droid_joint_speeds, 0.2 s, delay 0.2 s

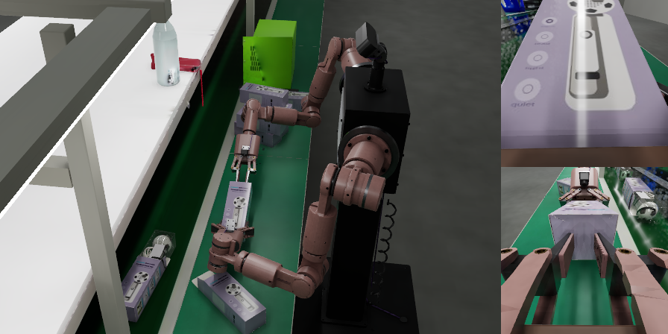R joints -76 87 92 -91 71 84 -72, 361 -30 127, 0 88 -47, 100 -1 -1, 25. L joints -96 -91 95 -90 -78 72 81, 362 110 63, 0 -95 -31, -100 0 0, 78. Camera 114 1551 1291, 11 -82 -56, -99 -14 0

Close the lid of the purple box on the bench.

[-0.02, -0.10, 0.08, -0.14, 0.11, 0.11, 0.07, 0.70, 0.00, 0.00, 0.00, 0.00, 0.00, 0.00, 0.00, 0.10]
